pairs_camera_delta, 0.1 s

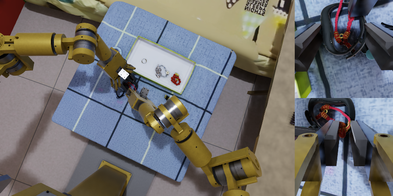R -58 -24 1043, -22 -26 94, 84 43 31, 12. L -79 -60 1059, 27 36 89, -63 77 -12, 49. Camera 1057, 0 -15 -99

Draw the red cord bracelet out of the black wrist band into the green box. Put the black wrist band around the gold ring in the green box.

R: grip=-12 | L: grip=-17
